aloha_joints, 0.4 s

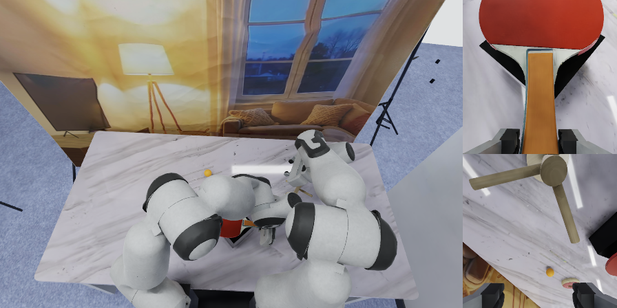R joints -2 0 -11 -136 52 129 106, 505 -251 253, 22 57 -79, -94 34 -1, 55. L joints -34 18 -20 -133 24 133 -112, 291 -146 116, 3 30 -95, 100 -10 0, 30. Camera -106 -9 1217, 57 1 -82, 5 -100 2
[-0.600, 0.307, -0.349, -2.318, 0.417, 2.324, -1.961, 0.39, -0.038, 0.005, -0.188, -2.375, 0.903, 2.248, 1.844, 0.71]

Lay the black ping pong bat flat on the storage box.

[-0.630, 0.367, -0.327, -2.283, 0.474, 2.340, -2.012, 0.00, -0.032, 0.015, -0.189, -2.369, 0.900, 2.248, 1.853, 0.72]
